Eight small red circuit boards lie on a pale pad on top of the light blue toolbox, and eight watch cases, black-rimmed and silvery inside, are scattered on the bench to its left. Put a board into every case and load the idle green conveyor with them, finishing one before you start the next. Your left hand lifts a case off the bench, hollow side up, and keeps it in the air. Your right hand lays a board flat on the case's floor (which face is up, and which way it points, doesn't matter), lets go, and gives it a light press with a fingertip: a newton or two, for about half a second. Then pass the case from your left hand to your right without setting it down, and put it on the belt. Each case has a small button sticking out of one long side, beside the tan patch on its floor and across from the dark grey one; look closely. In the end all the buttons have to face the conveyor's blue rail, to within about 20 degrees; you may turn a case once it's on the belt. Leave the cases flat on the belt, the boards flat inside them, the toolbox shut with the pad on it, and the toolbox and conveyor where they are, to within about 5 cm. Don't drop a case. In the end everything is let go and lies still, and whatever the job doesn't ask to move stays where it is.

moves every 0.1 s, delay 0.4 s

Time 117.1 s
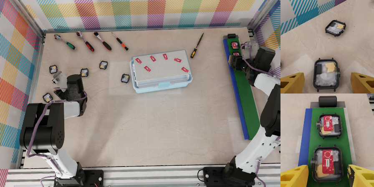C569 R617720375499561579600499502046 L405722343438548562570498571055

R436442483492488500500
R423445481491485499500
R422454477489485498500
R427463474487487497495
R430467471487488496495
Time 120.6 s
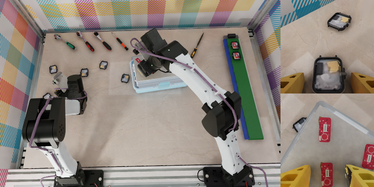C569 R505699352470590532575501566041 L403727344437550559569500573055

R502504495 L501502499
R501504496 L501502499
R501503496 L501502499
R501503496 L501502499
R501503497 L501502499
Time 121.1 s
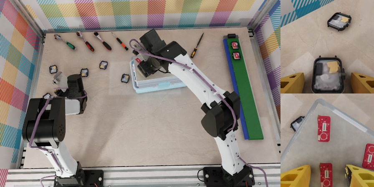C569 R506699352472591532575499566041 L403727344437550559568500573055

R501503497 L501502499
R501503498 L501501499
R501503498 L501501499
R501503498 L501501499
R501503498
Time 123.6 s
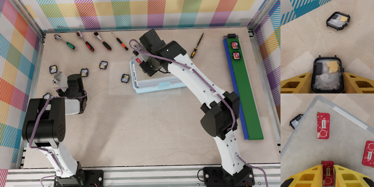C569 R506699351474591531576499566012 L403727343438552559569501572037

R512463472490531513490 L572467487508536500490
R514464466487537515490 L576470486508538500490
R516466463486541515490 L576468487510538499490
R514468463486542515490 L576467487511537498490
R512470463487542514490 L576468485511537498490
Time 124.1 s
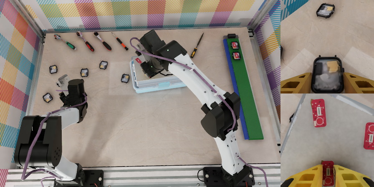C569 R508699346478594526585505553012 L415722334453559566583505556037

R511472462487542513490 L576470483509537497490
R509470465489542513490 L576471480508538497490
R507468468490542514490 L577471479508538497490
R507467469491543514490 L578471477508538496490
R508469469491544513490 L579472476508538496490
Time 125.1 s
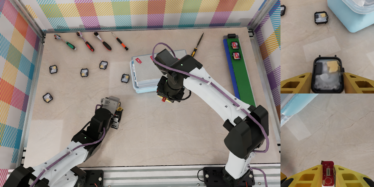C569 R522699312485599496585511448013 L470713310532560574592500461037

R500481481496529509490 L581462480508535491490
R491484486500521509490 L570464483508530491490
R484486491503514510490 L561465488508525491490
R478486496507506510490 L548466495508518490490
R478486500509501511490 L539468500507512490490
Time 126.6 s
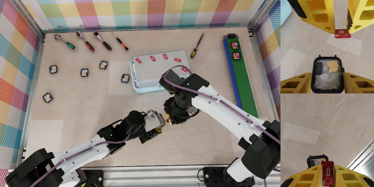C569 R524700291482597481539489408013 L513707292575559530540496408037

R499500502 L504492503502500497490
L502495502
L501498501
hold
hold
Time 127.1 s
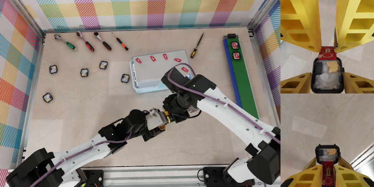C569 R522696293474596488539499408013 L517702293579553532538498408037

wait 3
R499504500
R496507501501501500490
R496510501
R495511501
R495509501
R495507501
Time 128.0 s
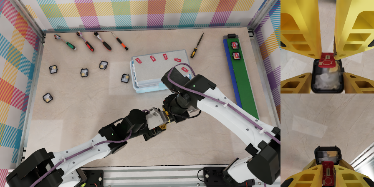C569 R522696293474596488539499408013 L517701294579552532538499408037

R496504501501500500490
R497503501
R498502501
R498502500
R498502500
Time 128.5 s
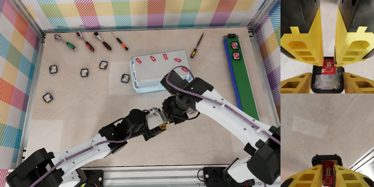C569 R521700293474596488539499408013 L517701294579552532538499408037

R498502500
R498501501
R498501501
hold
hold
hold
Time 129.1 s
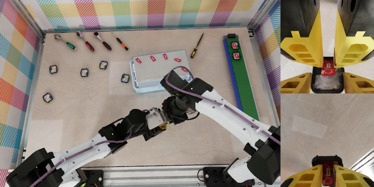C569 R521700293474596488539499408013 L517701294579552532538499408037

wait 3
R502501498499500499514
R503501496498500498506
R505495493493499498500
R506490491489499498500
R505488494488500498500
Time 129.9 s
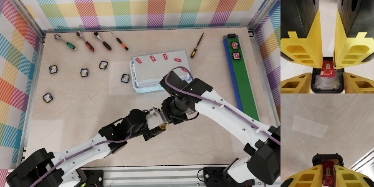C569 R520700292473596488539500408013 L517701294579552532538499408037

R502490496488500499500
R504494495489500499500
R505497493491499499500
R503499492493499500489
R500501493495499501489
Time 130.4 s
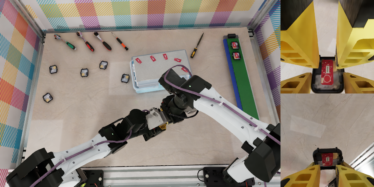C569 R520698293474595485538496408018 L517701294579552532538499408037

R498504494495499501495
R497507493495499500500
R497509495496499501500
R497511496496500501500
R496516493495499500500
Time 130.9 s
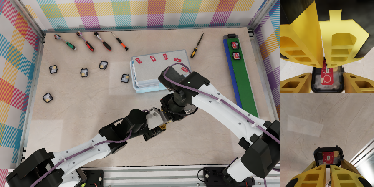C569 R520698293474595482538492408004 L517701294579552532538499408037

R496520491495499500500
R496517491495499500500
R498511493495500500500
R499507494496500500500 L501495501
R499506495496500500500 L501495502
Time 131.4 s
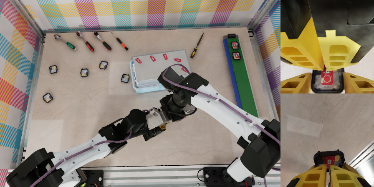C569 R519700293475595481538492408003 L517701294579552532538499408037

R501503493495500500500 L501495501
R503500492494500499500 L501495501
R506494493494500499500 L501495501
R508488493494500498500 L501495501
R510484494495497499500 L501495501
R510480495496495500500 L501496501
R515480498499484505500 L500498500
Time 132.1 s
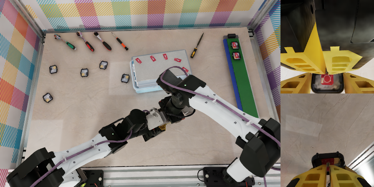C569 R519702292475595480539491408003 L517703293578554531538498408037

R521480500501475508500
R523481501505461515500
R521480501508451521500
R516481500511445527500
R512482499514442532500
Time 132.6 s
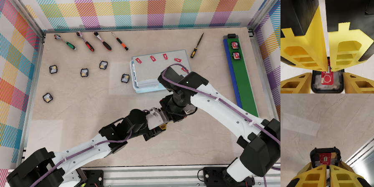C569 R521699292475594478545491411003 L517702294579552532538499408037

R507483497516443536500
R503485495517444539500
R500488493520447540500
R499491491521449542500
R498494492525452543500
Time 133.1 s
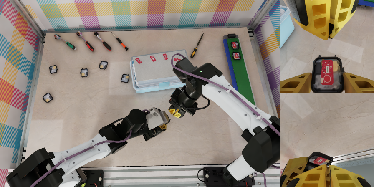C569 R529696296465590474583517447003 L517701294579552532538499408037

R496494496529455545500
R495497498534458546500
R493498501538460547500
R493500503543462546540
R494500505547464545540
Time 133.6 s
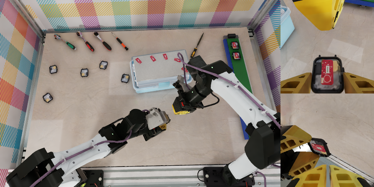C569 R532696296445577467579561509003 L517701294579552532538499408037

R494502505550465542533
R494503505552466540513
R493503505553466536507
R493503504553466533500
R492502503548470528500
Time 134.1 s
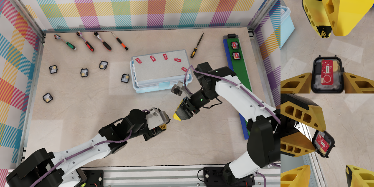C569 R532700296428561466528570566045 L517701294579552532538499408037

R491501501541474524500
R490499500529481519500
R489497499519488514500
R486495496509493510500
R484495494503497508500
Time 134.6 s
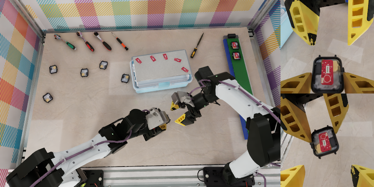C569 R529704299422554468477522595055 L517701294579552532538499408037

R484493494501499507500
R486492494500500506500
R488490495500500506500
R490487495500500506500
R493486495500500506500
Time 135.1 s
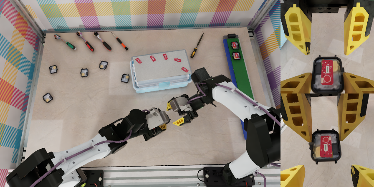C569 R526706298422554468463501593055 L517701294579552532538499408037

R495486496500501506500
R496485497500501506500
R496485497500500506500
R496485498500500507500
R496485498500500507500
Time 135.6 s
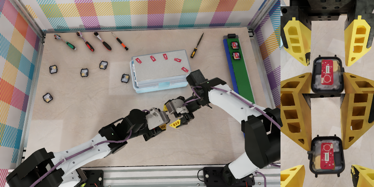C569 R523707297423554467462501592055 L517701294579552532538499408037

R497486498501500506500
R498490498501500504500
R499495498
hold
R501503499
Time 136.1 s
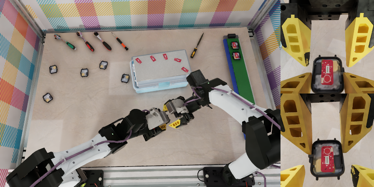C569 R522706297421552467462500593055 L517701294579552532538498408037

R501502500
R501502501
R501502501
R501502501
R501502500
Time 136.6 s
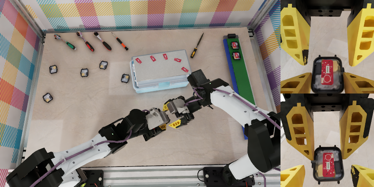C569 R521703296419549468462499593055 L517701294579552532538498408037

hold
hold
hold
R500502500499500499460
R500502500499500499460
R501502501500500499464
R501501500499500499465
R500501500499500499465
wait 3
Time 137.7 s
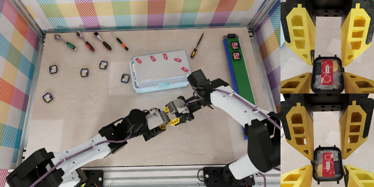C569 R521703296419549468462498593036 L517701294579552532538498407037

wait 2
L500500500500500500520
L500501499500501500520
R510501504 L491501495500501500518
R519500507 L481502491
R534500525502512499490 L464502495500497500500
R547501540503524499490 L452501501501494499500
R558502549503534498490 L441504519501488499500
R563502552504539498490 L438507530501484499500
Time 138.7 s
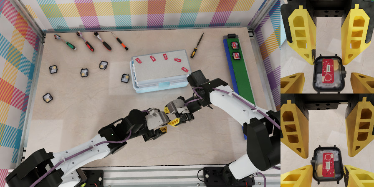C569 R522704296420549467462500592036 L516702293579552531538498407055

R564498555506542497490 L438510537501482499500
R565496559507543497490 L439510538501482499500
R566496559507544496490 L439507539503482499500
R568495561507545496490 L440501542505482498500
R570494560506547496490 L441498543507482497500
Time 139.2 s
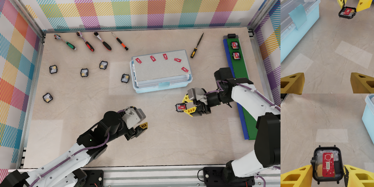C569 R544707311414551496498505600036 L494702298573549547555499416055

R573492562507547496490 L440499545507482498500
R576490561507548496490 L439504544506481498500
R578489561508549495490 L438504545506481499500
R579492558507549495490 L438501546507480499500
R580496556505550496490 L436497550508480500500
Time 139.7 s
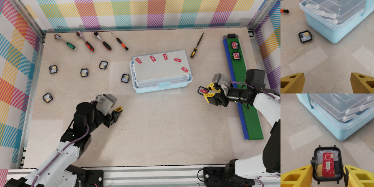C569 R571710329428556540552507585036 L466706315552550569580498440055

R578498553504548496490 L434492554509478500500
R577492554506546495490 L430491556510476501500
R569482553510538494490 L428494554508475501500
R561478550512532493490 L426498552507474501500
R546483539513522493490 L424500551506473501500
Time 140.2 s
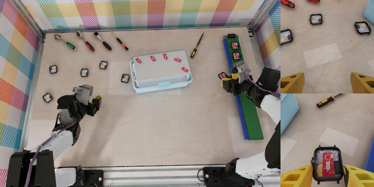C569 R596714345462562569590507544036 L440714328528552581595497469055

R533489530513515493490 L424502549505473501500
R523493522512509494490 L428505545504476501500
R518495517511506495490 L431507542504478501500
R515497513509505495490 L441510535502484500500
R514499508506505496490 L450513530501489500500
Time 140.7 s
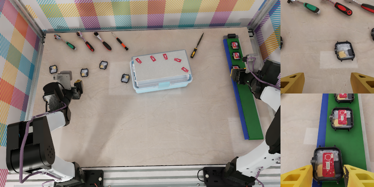C569 R613719356490566575599505509036 L414717346501550587600499499055

R513499506505505497490 L462511522500493500500
R512499504504505497490 L471513515499496499500
R512499504504505497490 L481514507498497499500
R512498504504505497490 L488513504498498499500
R512498504504505497490 L491513502
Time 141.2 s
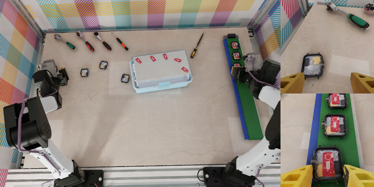C569 R615719360492562578600503507036 L393719361482547587598500521055

R512498504504505497490 L492512502
R511498503504505497490 L492511502
R509498502503504498490 L492511502
R507498501502503498490 L493510502
R504498501 L495506501
